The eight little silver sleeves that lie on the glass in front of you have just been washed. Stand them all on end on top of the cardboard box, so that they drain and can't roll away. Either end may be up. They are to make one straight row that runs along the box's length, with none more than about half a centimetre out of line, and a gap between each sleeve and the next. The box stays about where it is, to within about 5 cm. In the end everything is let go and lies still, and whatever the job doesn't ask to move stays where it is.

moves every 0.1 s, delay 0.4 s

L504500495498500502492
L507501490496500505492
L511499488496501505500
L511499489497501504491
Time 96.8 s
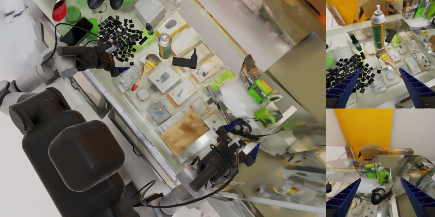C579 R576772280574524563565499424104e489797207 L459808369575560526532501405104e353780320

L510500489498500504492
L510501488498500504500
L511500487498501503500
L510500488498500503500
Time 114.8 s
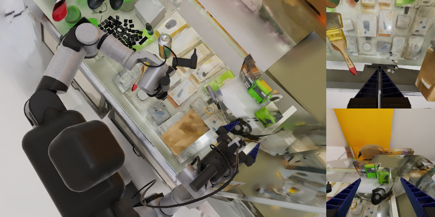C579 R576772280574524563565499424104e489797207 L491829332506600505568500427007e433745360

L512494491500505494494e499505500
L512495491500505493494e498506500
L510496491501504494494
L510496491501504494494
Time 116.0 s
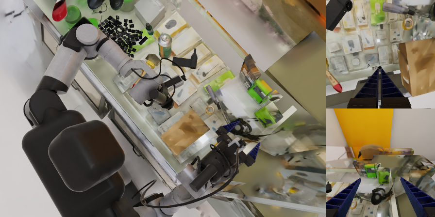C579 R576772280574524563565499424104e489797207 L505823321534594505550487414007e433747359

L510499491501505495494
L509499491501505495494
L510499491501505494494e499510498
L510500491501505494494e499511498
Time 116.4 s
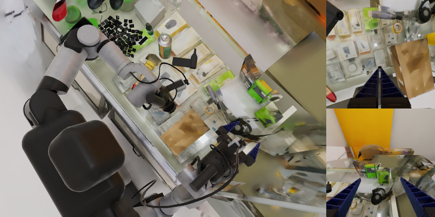C579 R576772280574524563565499424104e489797207 L510822318541591503543484411007e434747359

L511499490500504495494
L511498491500504495494
L511499492501505493494
L510501492501506493494
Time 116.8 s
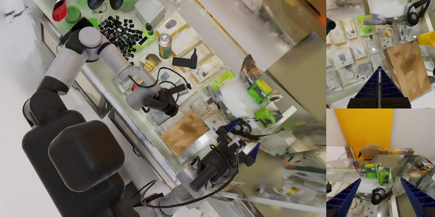C579 R576772280574524563565499424104e489797207 L514821315549587502535482408007e434750358

L509502490501506493494
L509501491501506493494
L509502490501507493494
L510502492501507491494
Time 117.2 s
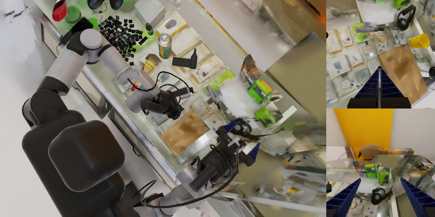C579 R576772280574524563565499424104e489797207 L520820310559581498526479406007e434753357

L509503492501507491494e491515499
L507503493502508491494
L508502493501508490494
L506503496501507491494
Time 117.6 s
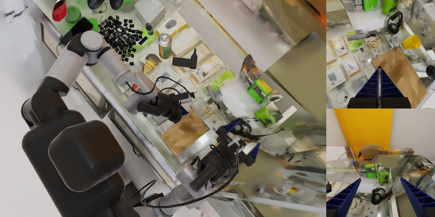C579 R576772280574524563565499424104e489797207 L525820306568573493513479403007e433756357

L505505498501507491494
L505504497502507491494
L504505498502506492494
L502503499500504496494
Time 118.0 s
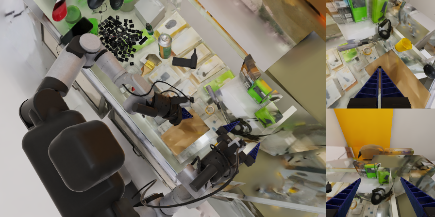C579 R576772280574524563565499424104e489797207 L529820303577562486498480402007e429761357

L502504499500504495494
L504502499502506492494
L502505499501506492494
L502502500501504494494
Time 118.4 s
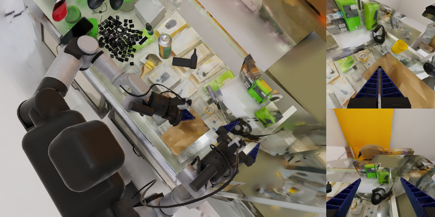C579 R576772280574524563565499424104e489797207 L531821301582553479486482403007e424766356

L502503500501504495494
L504501498501506492494
L503504500501506491494e488517492
L501504502501504495494
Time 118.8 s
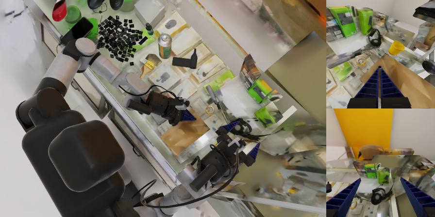C579 R576772280574524563565499424104e489797207 L532822300586544472476486404007e421769356

L501503502501504494494
L503502500502507490494
L501506501501505492494
L501505503501504493494
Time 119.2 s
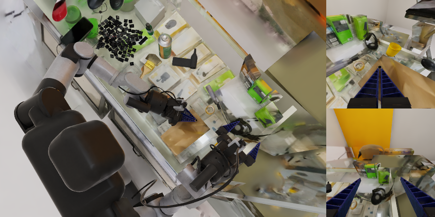C579 R576772280574524563565499424104e489797207 L533822299587535465467490406007e417774353

L502504502501506493494
L502505503500504495494
L501505504
L500503502500500499514
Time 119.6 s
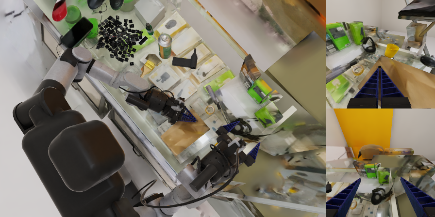C579 R576772280574524563565499424104e489797207 L534823298587525458457497410007e415779350

hold
L500500501500500500512
hold
hold
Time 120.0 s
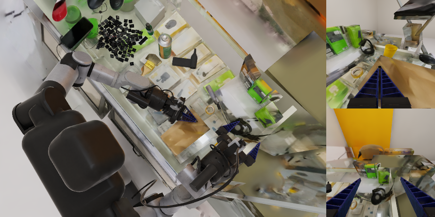C579 R576772280574524563565499424104e489797207 L534824298586520453453499412007e414783347

hold
hold
hold
L498496501501500501500
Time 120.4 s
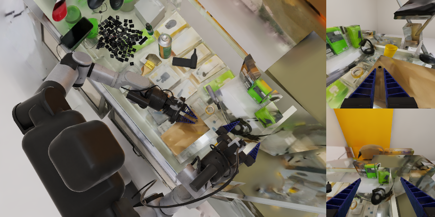C579 R576772280574524563565499424104e489797207 L534825298586519453453500412022e414782348

L496492502
L493488503504501505500
L489487505506501509500
L488488504506502507500
L487494502505502506500
L487498505504502506500
L488497505504502506500
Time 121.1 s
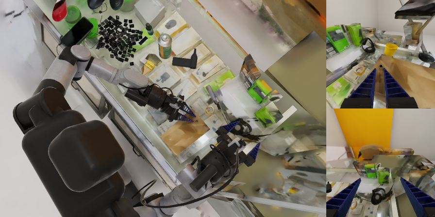C579 R576772280574524563565499424104e489797207 L532822301585527455453500412022e415776353

L489498505504501505500
L489499505504501505494
L488502506504501506494
L488502506505501506500
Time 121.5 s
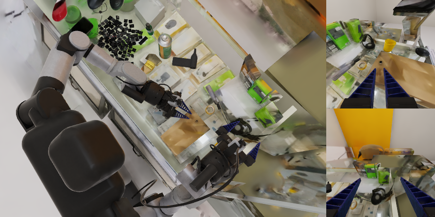C579 R576772280574524563565499424104e489797207 L527819303581538455451501413022e417762361

L488502506504501506500
L489501506504501505500
L489503506504501505500
L488504506504501506500
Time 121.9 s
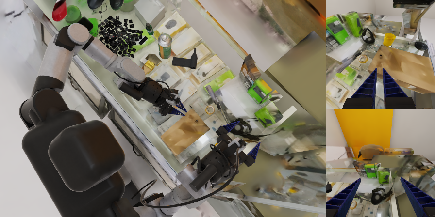C579 R576772280574524563565499424104e489797207 L522820306577547457450502413016e418751364

L488504507504501506500
L488504507504501506500
L489504506504501506500
L490504506505502506500
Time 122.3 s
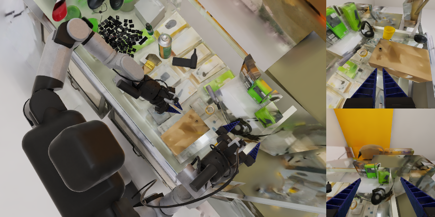C579 R576772280574524563565499424104e489797207 L517821309572555459449503414016e420742365

L489506507505502507500
L488506506505502507500
L489506506505501506500e509484495
L490506505506502508500
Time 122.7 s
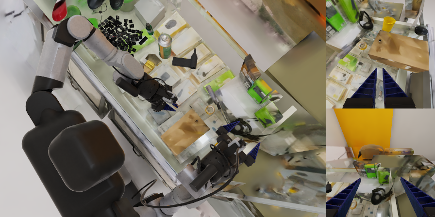C579 R576772280574524563565499424104e489797207 L513822312567564462448503415016e424733365

L489508505507502510500
L491507506507502510500
L492507506507501510500
L494506505507501509500
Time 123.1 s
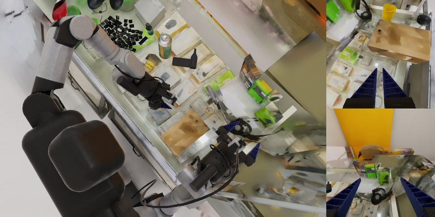C579 R576772280574524563565499424104e489797207 L508825315559573466446504416016e428725362

L495506503506502509500
L495506504506502509500
L496506504507501509500e509506496
L497505503506501509500e508510498
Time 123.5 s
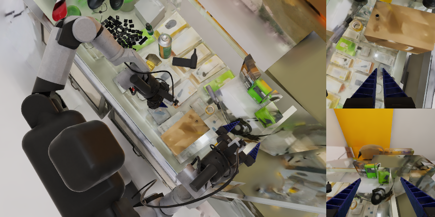C579 R576772280574524563565499424104e489797207 L504828317547584473444504417016e432721359

L499503499502501505500
L499503501503501505500
L496506501505501508500
L500504501506502508500e509515497
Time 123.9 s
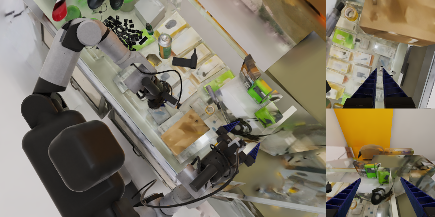C579 R576772280574524563565499424104e489797207 L501831319534592481442504419016e437721356

L501502501504501505500e502519502
L499504499503500506500
L498505500505501508500
L500504501506502509500
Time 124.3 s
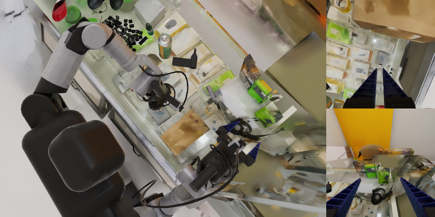C579 R576772280574524563565499424104e489797207 L500833320524596486440503420016e441723354

L501501501504501505500e508514495
L502502501505501506500e509516494
L498505499506501510500
L500503498505501509500
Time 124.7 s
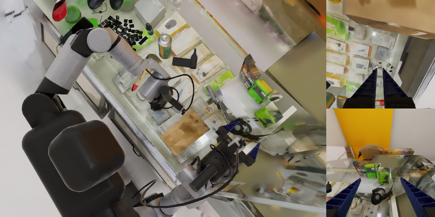C579 R576772280574524563565499424104e489797207 L499834320515598492439503420016e445727352

L501503502506501510500
L500504502508502512500
L501504501507501510500e517517477
L501503502506501507500e511516483
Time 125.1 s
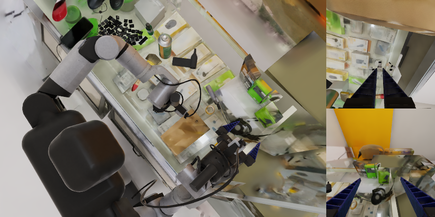C579 R576772280574524563565499424104e489797207 L499836320503600500437502422016e451732347

L500503500502500503500
hold
hold
hold
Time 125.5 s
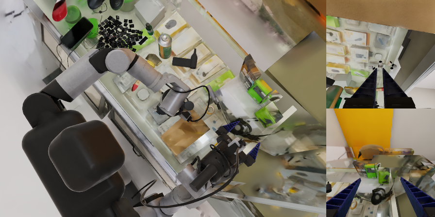C579 R576772280574524563565499424104e489797207 L499837321488599510436501423016e458736338

hold
L500502498500498501500
L501503497500496501500
L500502497500497500500
L500503499
L500504499
